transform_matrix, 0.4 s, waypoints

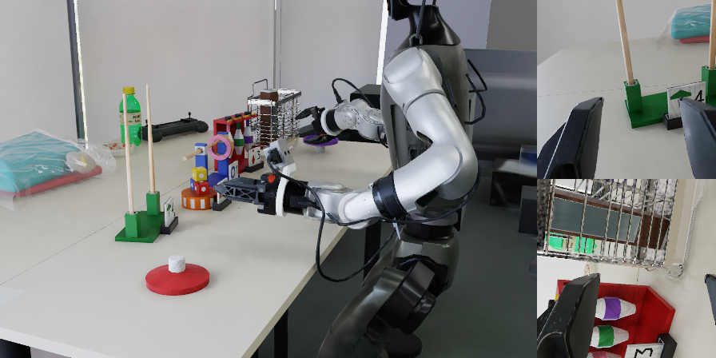R 307 -291 87, 84 -44 -32, -42 -14 -90, 57. L 257 277 105, 100 7 6, 8 -99 -14, 42. Camera -159 1178 400, 34 -90 -27, -93 -35 0
right matrix: -0.346 -0.419 0.840 0.307 -0.889 -0.139 -0.436 -0.291 0.299 -0.898 -0.324 0.087; gripper: 0.057
left matrix: -0.052 0.083 0.995 0.257 -0.149 -0.986 0.075 0.277 0.987 -0.145 0.064 0.105; gripper: 0.042

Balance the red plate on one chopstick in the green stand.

right matrix: -0.685 -0.296 0.665 0.249 -0.728 0.265 -0.632 -0.361 0.011 -0.918 -0.397 0.055; gripper: 0.058
left matrix: 0.184 0.479 0.858 0.241 0.080 -0.878 0.473 0.364 0.980 -0.018 -0.200 0.060; gripper: 0.041
